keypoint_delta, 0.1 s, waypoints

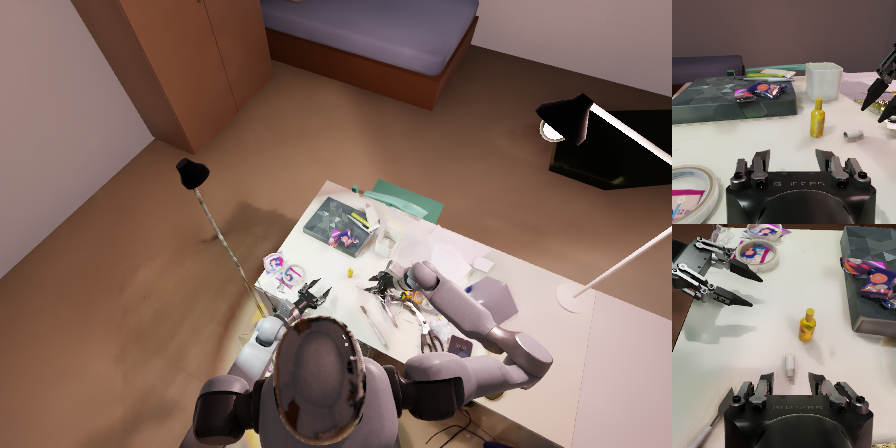R 95 1301 546, -54 80 26, 43 0 90, 42. L -69 1311 556, 58 35 73, 78 0 -62, 56. Camera 1352, -2 84 53, 100 2 0

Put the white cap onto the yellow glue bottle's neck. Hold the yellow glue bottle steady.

R498504501502501507496501494 L521501507493501507505501496
